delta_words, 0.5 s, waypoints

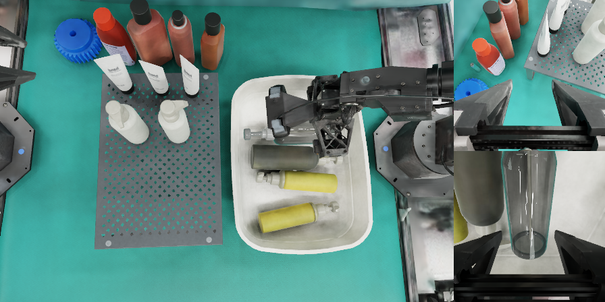R 227 621 169, 12 99 1, -6 0 100, 65. L -270 414 206, 68 68 27, 36 0 -93, 46. Camera 691, 5 98 18, 100 -5 0

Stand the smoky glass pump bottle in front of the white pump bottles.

R right 4 down 30 away 1 tipaway 0 open 1 L right 0 open 1
